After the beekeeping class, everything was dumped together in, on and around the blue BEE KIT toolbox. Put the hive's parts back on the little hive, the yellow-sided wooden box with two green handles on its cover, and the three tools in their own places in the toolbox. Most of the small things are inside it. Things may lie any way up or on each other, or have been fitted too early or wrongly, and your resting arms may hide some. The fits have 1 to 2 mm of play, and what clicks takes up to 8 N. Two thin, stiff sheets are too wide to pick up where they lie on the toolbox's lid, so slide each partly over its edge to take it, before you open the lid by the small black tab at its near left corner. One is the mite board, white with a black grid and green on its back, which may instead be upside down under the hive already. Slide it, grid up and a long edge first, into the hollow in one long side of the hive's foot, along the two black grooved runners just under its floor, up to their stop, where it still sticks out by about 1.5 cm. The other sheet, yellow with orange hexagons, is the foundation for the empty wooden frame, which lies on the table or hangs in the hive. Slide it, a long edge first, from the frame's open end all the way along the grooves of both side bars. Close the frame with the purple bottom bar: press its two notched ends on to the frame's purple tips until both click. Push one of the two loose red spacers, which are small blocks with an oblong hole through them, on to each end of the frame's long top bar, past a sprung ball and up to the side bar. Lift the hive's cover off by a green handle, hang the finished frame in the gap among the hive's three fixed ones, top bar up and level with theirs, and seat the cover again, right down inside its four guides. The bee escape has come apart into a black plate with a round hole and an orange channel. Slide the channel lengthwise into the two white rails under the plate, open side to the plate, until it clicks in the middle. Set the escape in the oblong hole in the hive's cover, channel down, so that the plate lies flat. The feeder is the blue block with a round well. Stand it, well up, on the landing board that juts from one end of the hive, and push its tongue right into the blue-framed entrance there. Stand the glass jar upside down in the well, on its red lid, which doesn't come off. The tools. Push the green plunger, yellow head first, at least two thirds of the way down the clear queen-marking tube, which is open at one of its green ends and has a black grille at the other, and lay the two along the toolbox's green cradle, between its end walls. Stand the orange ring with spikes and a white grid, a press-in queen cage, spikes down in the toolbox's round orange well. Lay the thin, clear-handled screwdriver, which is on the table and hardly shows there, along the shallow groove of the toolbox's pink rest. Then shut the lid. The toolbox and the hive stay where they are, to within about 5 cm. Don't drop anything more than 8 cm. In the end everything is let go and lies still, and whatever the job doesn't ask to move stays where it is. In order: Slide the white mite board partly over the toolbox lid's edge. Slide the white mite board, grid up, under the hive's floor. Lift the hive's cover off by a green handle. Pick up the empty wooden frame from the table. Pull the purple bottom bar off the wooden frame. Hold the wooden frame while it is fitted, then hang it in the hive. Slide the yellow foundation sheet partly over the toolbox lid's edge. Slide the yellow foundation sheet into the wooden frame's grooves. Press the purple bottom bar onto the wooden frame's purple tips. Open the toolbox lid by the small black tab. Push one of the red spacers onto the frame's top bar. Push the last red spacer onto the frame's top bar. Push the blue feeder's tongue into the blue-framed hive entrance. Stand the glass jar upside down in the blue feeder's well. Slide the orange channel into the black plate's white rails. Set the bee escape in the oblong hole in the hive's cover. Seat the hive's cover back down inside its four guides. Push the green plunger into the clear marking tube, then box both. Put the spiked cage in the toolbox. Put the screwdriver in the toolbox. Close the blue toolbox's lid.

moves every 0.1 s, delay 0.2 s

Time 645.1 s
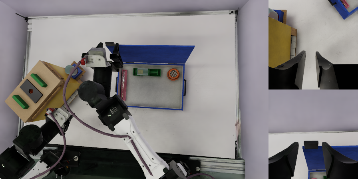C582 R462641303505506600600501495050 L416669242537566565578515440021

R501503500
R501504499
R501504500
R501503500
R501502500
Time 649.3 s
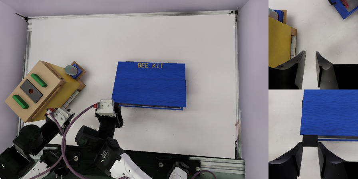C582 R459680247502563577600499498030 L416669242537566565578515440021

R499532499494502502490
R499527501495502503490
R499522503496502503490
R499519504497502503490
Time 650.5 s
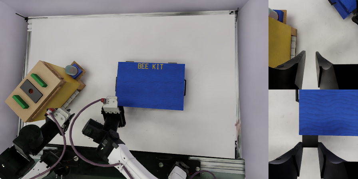C582 R459699243503576565600497498030 L416669242537566565578515440021

R500504506502503503490
R499503506503503503490
R500503506502502503490
R500502506502502503490
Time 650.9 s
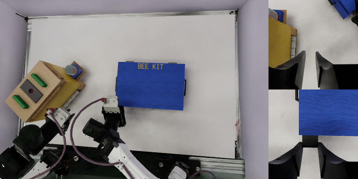C582 R459699242503577564600497498030 L416669242537566565578515440021

R500500506502502502490
R500498506503502502490
R500496506503502502490
R500496506503502502490
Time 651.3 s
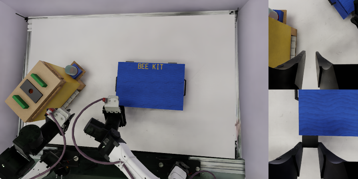C582 R459701242502577564600498498030 L416669242537566565578515440021

R500495506503502501490
R499494506503502501490
R499494506503502501490
R500496504502501501490
R500498503
R500499501501500500490
R500501500
R500501500500500499519
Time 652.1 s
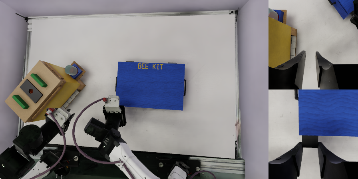C582 R458702243502577564600499498030 L416669242537566565578515440021

R500500500500500499519
R500501499500500499517
R502505487496497496500
R502507483495496494500
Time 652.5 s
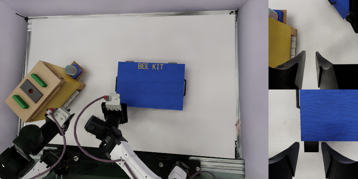C582 R458700247501574567600503495047 L416669242537566565578515440021

R504507484495496494500
R504507485495496494500
R505503483495497494500
R507498483495498495500
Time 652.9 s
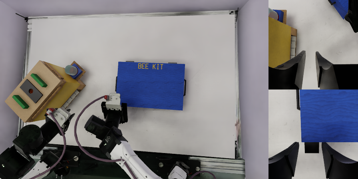C582 R458700246501574567600503495048 L416669242537566565578515440021

R508488482496498496500
R507478481
R509464479
R512452478
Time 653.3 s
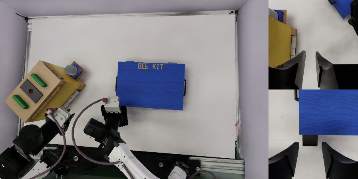C582 R458701242503577564600498497048 L416669242537566565578515440021

R518442479
R523438480
R523456484
R520476488499502497500
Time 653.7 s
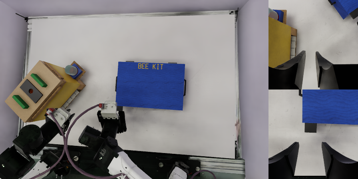C582 R459688237501576564600500499048 L416669242537566565578515440021

R516494491498502496500
R512500493498501496500
R508499495
R507498497
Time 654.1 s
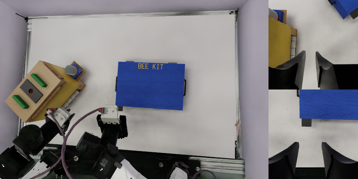C582 R462680235501576565600500498048 L416669242537566565578515440021

R505498498
R503497499
R502497499
R501497500
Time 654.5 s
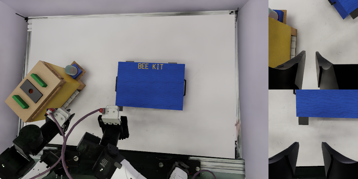C582 R463680234503577563600497498048 L416669242537566565578515440021

R500497500
R500498500
hold
hold
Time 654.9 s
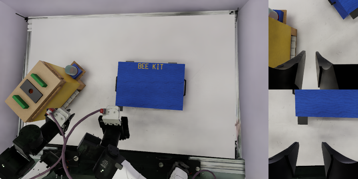C582 R464679233503577564600498497048 L416669242537566565578515440021

hold
hold
hold
hold
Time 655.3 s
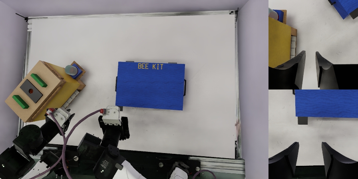C582 R464679233503577564600498497048 L416669242537566565578515440021

hold
hold
hold
hold
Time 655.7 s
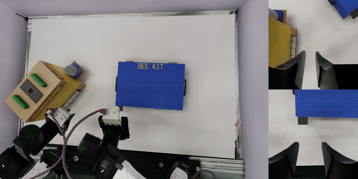C582 R464679233503577564600498497048 L416669242537566565578515440021

hold
hold
hold
hold
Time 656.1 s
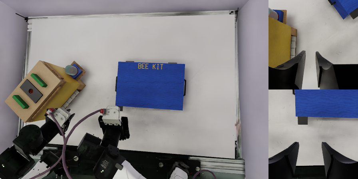C582 R464679233503577564600498497048 L416669242537566565578515440021

done
